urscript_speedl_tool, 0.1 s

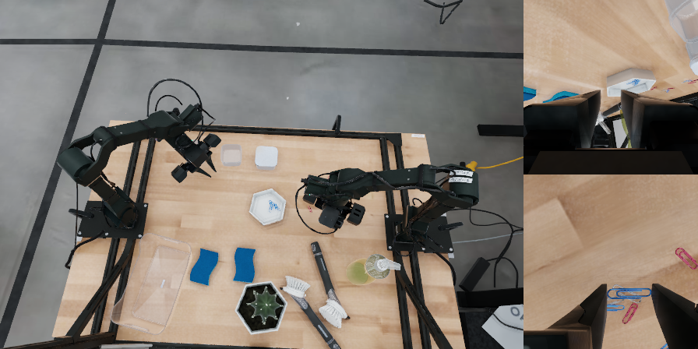R 241 1000 300, 1 100 0, -89 0 45, 30. L -150 951 412, 59 71 -39, 67 -15 73, 19. Camera 1052, 2 92 39, 100 -2 0

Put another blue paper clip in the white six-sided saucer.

speedl(in_tool([0.001, 0.024, -0.025, 0.00, 0.00, 0.00]), a=5) # right
rq_move(255) # right
speedl(in_tool([0.000, 0.000, 0.000, 0.00, 0.00, 0.00]), a=5) # left
rq_move(190) # left
